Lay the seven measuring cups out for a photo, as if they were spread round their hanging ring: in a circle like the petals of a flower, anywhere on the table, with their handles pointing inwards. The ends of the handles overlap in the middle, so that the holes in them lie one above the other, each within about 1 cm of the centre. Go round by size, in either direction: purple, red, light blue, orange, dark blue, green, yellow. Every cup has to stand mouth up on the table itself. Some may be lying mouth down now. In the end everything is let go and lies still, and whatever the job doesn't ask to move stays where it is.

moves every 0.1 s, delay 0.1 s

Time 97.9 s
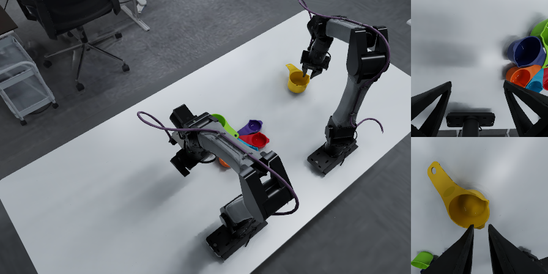C557 R604744483495600500595505468023 L493737383490599514574498567089

R511496503498505499500
R508496501499503499500
R505496500
R503496499
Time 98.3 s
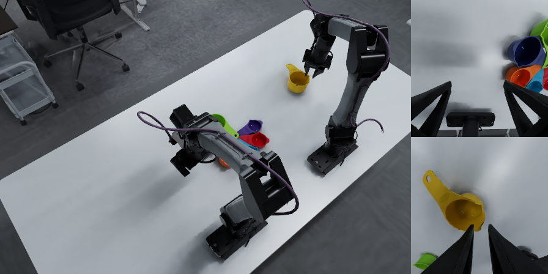C557 R606744484495600499593504464023 L493737383490599514574498567089

R503496499
R503496499
R503496499
R503496500
R502496500
R501498500
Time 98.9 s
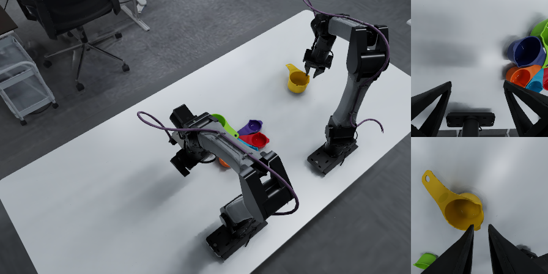C557 R607744484496600499593503464023 L493737383490599514574498567089

hold
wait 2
R501508500
R501517499
R501525499
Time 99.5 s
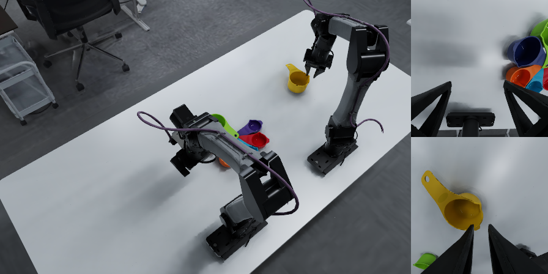C557 R607744484496600499593503464023 L493737383490599514574498567089

R501531498
R501527500
R500523502
R500515502
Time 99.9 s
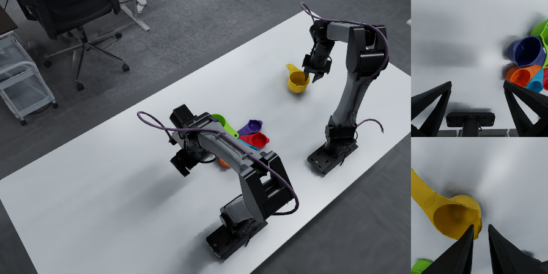C557 R607750483496600498593503463023 L493737383490599514574498567089

R500511501
R500509499500500500495
R500509497499500500495
R500509496499500500494
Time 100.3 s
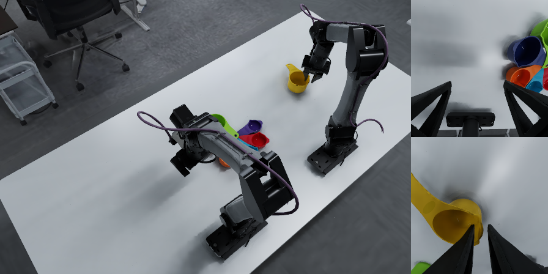C557 R607752485496600500593504463020 L493737383490599514574498567089

R500508496499499500494
R500507497499499500494
R500504499499500500495
R500502500500500500495
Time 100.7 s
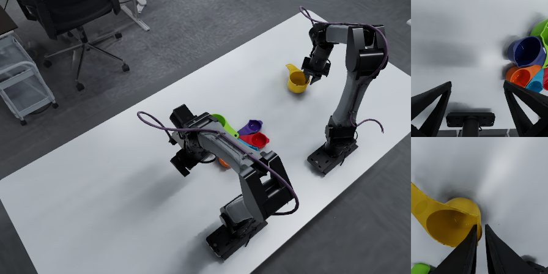C557 R607753483496600499593503463012 L493737383490599514574498567089

R500501500500500500495
R500500499500500500495
hold
hold
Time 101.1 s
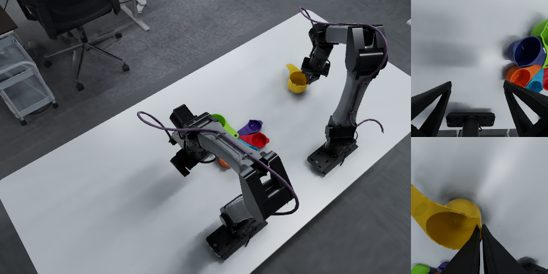C557 R607754484496600500593503463003 L493737383490599514574498567089

hold
R500499499500500500507
R500493499
R500486500
R500475499
R500464500
R499457503
R499455503
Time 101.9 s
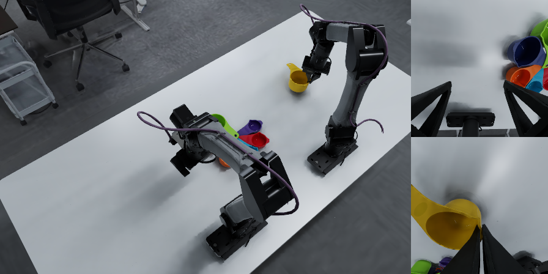C557 R607750483497600497593502463003 L493737383490599514574498567089

R500467501
R500479498
R500487498
R500489500
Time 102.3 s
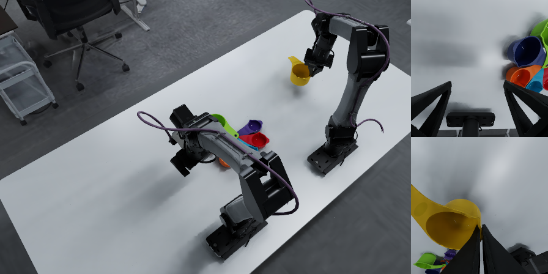C557 R607743484496600498593503463003 L493737383490599514574498567089

R500489502
R499488503
R499489504503500500500
R499491504
